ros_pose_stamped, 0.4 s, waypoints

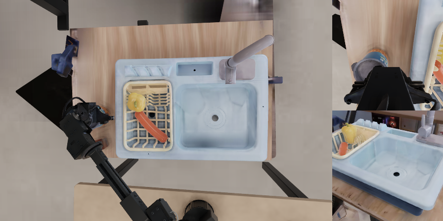R 306 265 53, 0 1 -100, 0 -100 -1, 21. Camera 349 -6 739, -4 13 -99, -2 -99 -13
pose: {position: {x: 0.3063, y: 0.2655, z: 0.0531}, orientation: {x: -1.000, y: -0.001, z: -0.002, w: 0.003}}
gripper: {position: 0.0214}

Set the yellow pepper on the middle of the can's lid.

pose: {position: {x: 0.3097, y: 0.2516, z: 0.1174}, orientation: {x: -1.000, y: -0.018, z: 0.001, w: -0.002}}
gripper: {position: 0.0220}
